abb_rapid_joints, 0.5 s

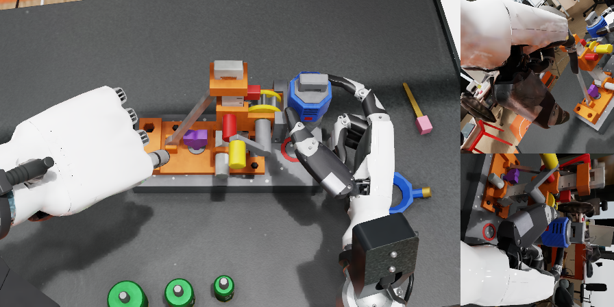R joints -14 -7 20 26 10 -25 -33, 396 -89 166, 79 59 16, 59 -80 0, 49, tips 11 73 185, 0 137 184, -11 82 116, -28 85 117, -46 87 119. L joints -56 77 -35 -6 22 -42 -33, 313 113 216, 25 2 -97, -32 94 -6, 60, tips 6 -63 187, -4 -142 182, -16 -83 118, -33 -83 117, -51 -87 118. Camera 94 36 769, 39 -5 -92, -14 -99 0
T_ROB_R: MoveAbsJ [-14.2,-7.1,20.5,25.9,10.0,-24.6,-33.0], vmax, fine, tool0;
T_ROB_R: g_MoveTo 48.6;
T_ROB_R: Set_thumb [10.8,73.2,185.0];
T_ROB_R: Set_index [-0.2,137.1,184.3];
T_ROB_R: Set_middle [-10.7,82.4,116.3];
T_ROB_R: Set_ring [-28.1,84.8,117.1];
T_ROB_R: Set_little [-46.0,87.2,119.0];
T_ROB_L: MoveAbsJ [-56.1,76.9,-35.1,-5.7,22.1,-41.6,-32.6], vmax, fine, tool0;
T_ROB_L: g_MoveTo 60.4;
T_ROB_L: Set_thumb [5.9,-63.4,187.2];
T_ROB_L: Set_index [-3.7,-142.0,182.3];
T_ROB_L: Set_middle [-15.6,-83.2,117.6];
T_ROB_L: Set_ring [-33.0,-83.3,116.8];
T_ROB_L: Set_little [-50.8,-87.1,118.0];

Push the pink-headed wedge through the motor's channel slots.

T_ROB_R: MoveAbsJ [-9.6,-9.7,20.8,16.4,10.6,-20.4,-33.2], vmax, fine, tool0;
T_ROB_R: g_MoveTo 55.8;
T_ROB_R: Set_thumb [10.8,73.0,185.1];
T_ROB_L: MoveAbsJ [-50.0,76.4,-35.2,-1.6,17.5,-39.8,-28.3], vmax, fine, tool0;
T_ROB_L: g_MoveTo 65.7;
T_ROB_L: Set_thumb [5.9,-63.8,187.2];
T_ROB_L: Set_index [-3.7,-141.2,182.3];
